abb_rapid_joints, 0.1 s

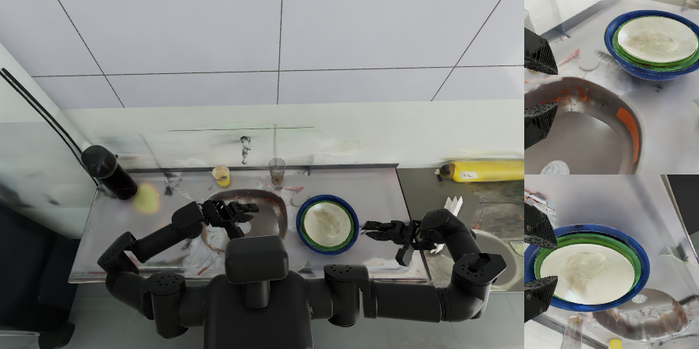R joints -41 -106 71 -89 45 -58 -21, 281 -457 179, 35 59 -73, 45 58 68, 34. L joints -43 54 -62 -127 -29 1 -53, 388 1 171, 25 -61 -75, -37 66 -66, 35. Camera -82 -21 1329, 50 -2 -87, -6 -100 -1
T_ROB_R: MoveAbsJ [-40.6,-106.0,70.8,-88.5,45.1,-58.1,-20.7], vmax, fine, tool0;
T_ROB_R: g_MoveTo 33.6;
T_ROB_L: MoveAbsJ [-43.1,54.5,-61.7,-126.6,-28.8,0.8,-52.6], vmax, fine, tool0;
T_ROB_L: g_MoveTo 34.5;

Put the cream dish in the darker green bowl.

T_ROB_R: MoveAbsJ [-40.9,-106.3,69.3,-86.6,45.7,-60.7,-21.2], vmax, fine, tool0;
T_ROB_R: g_MoveTo 34.7;
T_ROB_L: g_MoveTo 35.4;
